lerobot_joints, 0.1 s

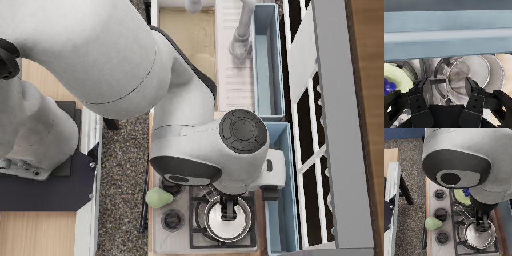R joints 4 7 -21 -155 -14 163 -47, 389 -133 54, -1 -12 -99, -4 -99 12, 56. Camera 318 -285 1027, 0 29 -96, 100 -1 0
{"j1.pos": 3.6, "j2.pos": 7.3, "j3.pos": -21.3, "j4.pos": -154.9, "j5.pos": -14.1, "j6.pos": 163.1, "j7.pos": -46.5, "grip.pos": 66}

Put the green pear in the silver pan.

{"j1.pos": 3.6, "j2.pos": 7.5, "j3.pos": -21.2, "j4.pos": -154.5, "j5.pos": -13.9, "j6.pos": 163.0, "j7.pos": -46.7, "grip.pos": 66}
